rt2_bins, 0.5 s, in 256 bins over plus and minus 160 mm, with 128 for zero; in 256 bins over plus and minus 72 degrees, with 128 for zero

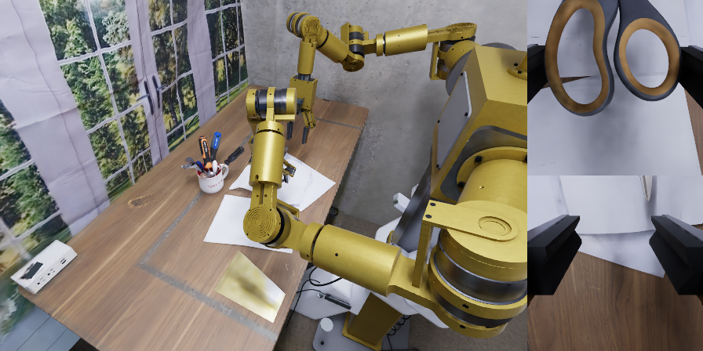R 449 -110 167, -1 12 -99, 100 -7 -2, 49. L 457 78 128, 1 -38 -93, -100 -3 0, 82. Camera 193 720 781, 31 -66 -68, -91 -42 -1

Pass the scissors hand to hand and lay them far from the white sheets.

0 133 112 122 138 154 91 114 151 231 128 128 128 152 142
